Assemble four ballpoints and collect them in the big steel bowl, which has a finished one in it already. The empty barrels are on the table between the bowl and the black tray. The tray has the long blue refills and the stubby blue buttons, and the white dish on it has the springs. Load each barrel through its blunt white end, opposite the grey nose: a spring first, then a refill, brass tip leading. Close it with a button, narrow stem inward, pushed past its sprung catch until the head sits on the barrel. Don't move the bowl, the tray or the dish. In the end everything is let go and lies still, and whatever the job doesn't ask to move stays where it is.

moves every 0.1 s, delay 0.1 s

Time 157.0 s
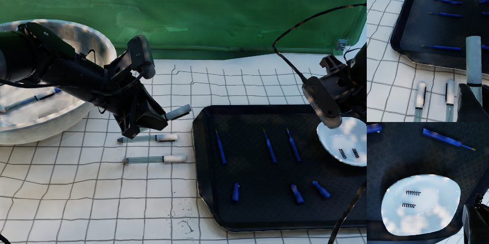C548 R577603352508593536459470586005 L500600340574566514521497402013

R470461505517492496496 L505469508504496489490
R471463504516493496496 L504469508504497489490
R471461504517493496496 L504469509504496489490
R470460504517493496496 L504468508505496488490
R472461504517493496496 L504469507504497489490
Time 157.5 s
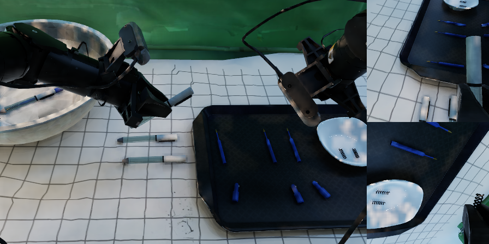C548 R564592354508584554447458573005 L501594343580557520527495404013

R471460504517493497496 L504468508505496489490
R470459505518492497496 L504467508505496488490
R471460504517493497496 L504468507505496489490
R470458505518493497496 L503468508505496489490
R470455505518493497496 L503467508505496488490
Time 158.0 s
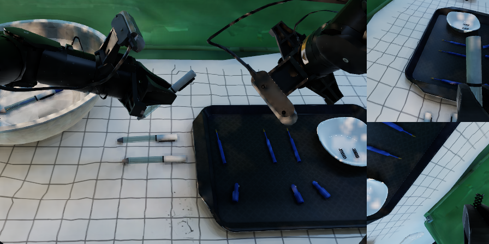C548 R551583355506571570436449557005 L503589346585546526532493406013

R471454505518493498496 L503468508505496489490
R470453505518493498496 L503467508505496489490
R469454504519493498496 L503466508505496488490
R471456504518493498496 L503467508505496489490
R470458504517493498496 L501472505505497492490
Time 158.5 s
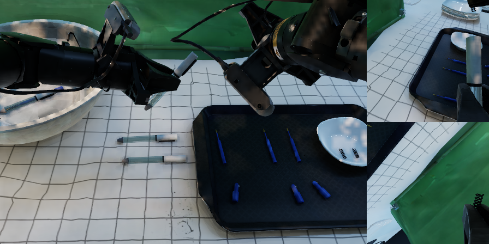C548 R538570356500554584427443537005 L504583349588535532538489408013

R469458505517492498496 L500476503504499495490
R471459504517493498496 L500480501504500497490
R470459504517493498496 L500481501504500497490
R471460503516494498496 L500481500504500498490
R473462503514494499496 L500481500504500498490
